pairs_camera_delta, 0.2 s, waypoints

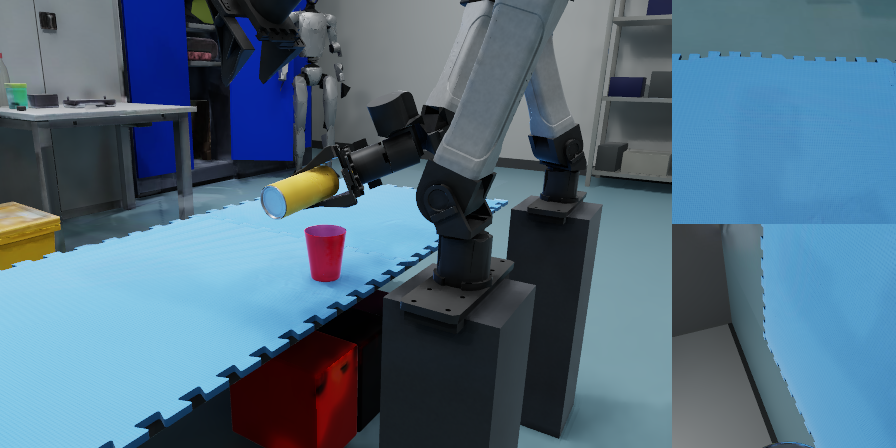R -52 -56 859, -93 35 11, 36 93 10, 50. L -127 -211 764, -64 47 61, 56 -26 79, 74. Camera 357, 0 -96 -28

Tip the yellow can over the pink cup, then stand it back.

R: position x=+0 y=-6 z=-3 rotation rx=+2.5 ry=-0.3 rz=+0.3 grip=-14 | L: position x=+0 y=+0 z=+0
